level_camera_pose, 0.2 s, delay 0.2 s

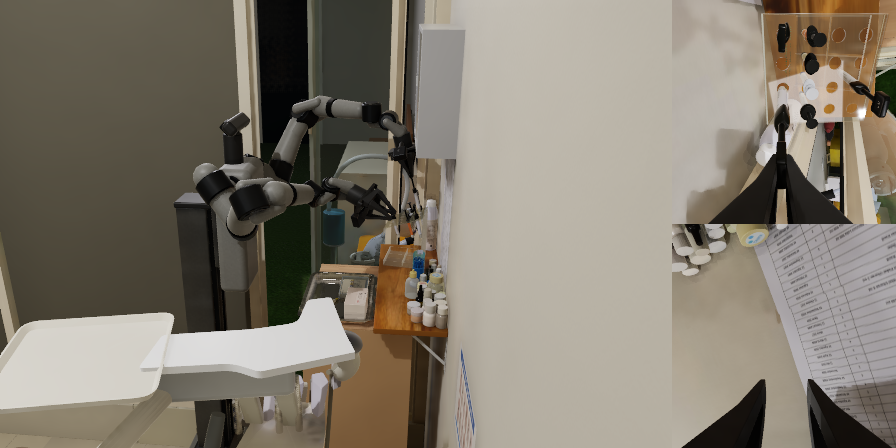R 157 560 1619, 85 38 -37, 51 -36 78, 26. L 246 509 1877, 27 96 -6, -93 27 26, 5. Camera 810, 0 34 94, 100 0 0
R539640655585538463551464578026 L561627719527596494407527526005

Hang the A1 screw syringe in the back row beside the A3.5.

L562630719527596495407527526000
